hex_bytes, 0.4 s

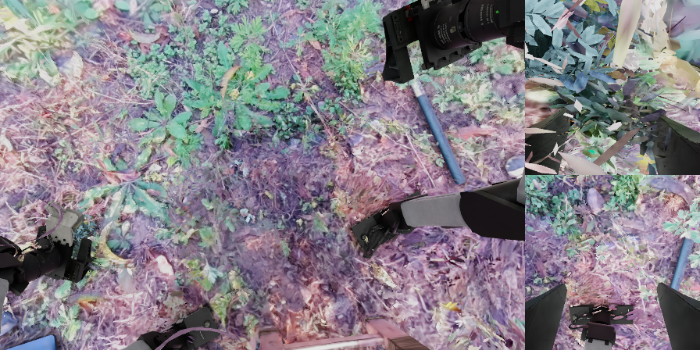R 250 457 279, -21 89 40, 90 1 44, 87. L -475 740 -83, 9 97 24, 95 -1 -30, 72. Camera 940, -1 99 17, 100 1 0

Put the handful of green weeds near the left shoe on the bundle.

8008008008008008000007F77F97FD7FB7FB801069
